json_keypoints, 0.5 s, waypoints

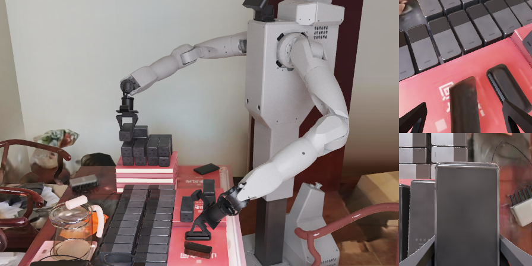R 709 -211 297, 15 41 -90, 94 -34 0, 54. L 607 521 159, 49 -50 -71, -71 -70 1, 78. Camera 1053 1762 996, -32 -88 -34, -94 34 0
{"right": {"points": [691.5, -260.5, 404.8, 674.2, -198.6, 296.8, 744.2, -224.0, 296.8]}, "left": {"points": [547.5, 581.2, 244.4, 571.6, 486.3, 159.3, 641.5, 555.7, 158.7]}}

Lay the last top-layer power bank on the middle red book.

{"right": {"points": [588.9, -92.1, 395.4, 589.3, -36.6, 287.7, 621.4, -47.9, 287.4]}, "left": {"points": [547.6, 581.2, 244.6, 570.9, 485.6, 159.4, 642.3, 556.3, 158.9]}}
